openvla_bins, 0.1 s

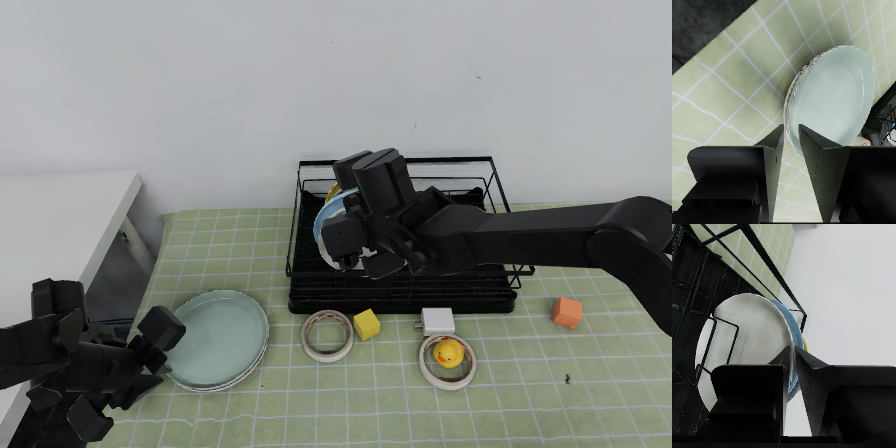R 29 -26 659, -33 -21 92, -29 -90 -31, 3. L -271 233 623, 28 39 88, 59 -79 16, 16. Camera 663, -4 -67 -74

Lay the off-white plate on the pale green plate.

128 124 124 131 128 128 0 133 124 121 132 125 131 52
